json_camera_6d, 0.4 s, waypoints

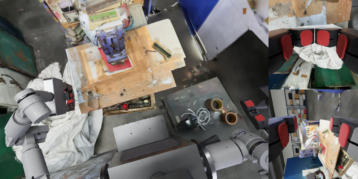R 527 33 674, -25 -85 47, 9 47 88, 106. L -391 51 970, -4 7 100, 9 99 -7, 1. Camera 1001, 0 -17 -98
{"right": {"position": [0.527, 0.033, 0.674], "rotation": [0.965, -0.260, 0.041, 0.088, 0.466, 0.880], "gripper": 0.106}, "left": {"position": [-0.391, 0.051, 0.970], "rotation": [0.995, -0.089, 0.048, 0.092, 0.994, -0.065], "gripper": 0.001}}

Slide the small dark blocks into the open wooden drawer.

{"right": {"position": [0.527, 0.033, 0.674], "rotation": [0.965, -0.260, 0.042, 0.087, 0.466, 0.881], "gripper": 0.106}, "left": {"position": [-0.353, -0.017, 0.981], "rotation": [0.998, 0.025, 0.053, -0.027, 0.999, 0.042], "gripper": 0.000}}
